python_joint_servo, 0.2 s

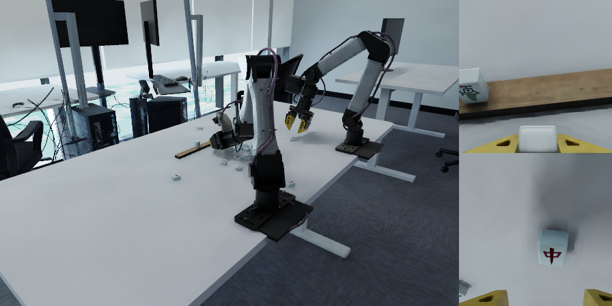R joints 10 76 39 -43 -23 93, 214 -208 50, 10 41 -91, -98 -12 -15, 39. L joints -41 114 43 38 -35 -17, 393 89 31, 89 -3 -45, -6 -100 -5, 16. Camera -396 932 476, 60 -70 -39, -76 -65 0
right.servo_j([0.172, 1.333, 0.686, -0.750, -0.395, 1.622])
right.gripper.move(0.039)
left.servo_j([-0.719, 1.985, 0.753, 0.658, -0.602, -0.296])
left.gripper.move(0.016)

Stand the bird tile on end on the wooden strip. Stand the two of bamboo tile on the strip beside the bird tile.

right.servo_j([0.172, 1.332, 0.690, -0.753, -0.393, 1.618])
right.gripper.move(0.040)
left.servo_j([-0.718, 1.979, 0.766, 0.707, -0.632, -0.314])
left.gripper.move(0.009)
